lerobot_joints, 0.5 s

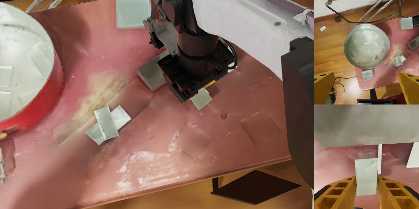R joints 27 116 84 -61 2 -7, 326 -67 37, -3 -5 -100, 56 -83 2, 28. L joints 12 77 98 -84 6 11, 274 271 308, 47 0 -88, 0 -100 0, 94. Camera 0 0 701, 40 -1 -91, 0 -100 1
{"right_j1.pos": 27.2, "right_j2.pos": 116.1, "right_j3.pos": 84.1, "right_j4.pos": -61.0, "right_j5.pos": 2.1, "right_j6.pos": -6.8, "right_grip.pos": 30, "left_j1.pos": 12.4, "left_j2.pos": 76.9, "left_j3.pos": 98.2, "left_j4.pos": -84.1, "left_j5.pos": 6.4, "left_j6.pos": 11.4, "left_grip.pos": 100}

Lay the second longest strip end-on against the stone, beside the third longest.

{"right_j1.pos": 27.3, "right_j2.pos": 116.6, "right_j3.pos": 83.4, "right_j4.pos": -59.6, "right_j5.pos": 0.4, "right_j6.pos": -9.4, "right_grip.pos": 24, "left_j1.pos": 12.4, "left_j2.pos": 76.9, "left_j3.pos": 98.2, "left_j4.pos": -84.1, "left_j5.pos": 6.4, "left_j6.pos": 11.4, "left_grip.pos": 100}
